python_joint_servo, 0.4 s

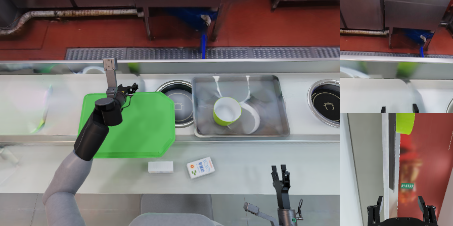R joints -69 15 26 -116 -65 -12 -43, 246 -388 132, 99 -3 11, -11 1 99, 69. L joints -42 34 37 -96 -91 48 55, 609 198 161, 74 -6 -67, -1 -100 8, 55. Camera 140 9 949, 39 1 -92, -2 -100 -2
right.servo_j([-1.211, 0.267, 0.445, -2.025, -1.129, -0.216, -0.744])
right.gripper.move(0.069)
left.servo_j([-0.740, 0.594, 0.641, -1.670, -1.581, 0.831, 0.966])
left.gripper.move(0.055)

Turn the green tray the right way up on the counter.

right.gripper.move(0.070)
left.servo_j([-0.279, 0.860, 0.415, -2.012, -1.497, 0.362, 0.616])
left.gripper.move(0.056)
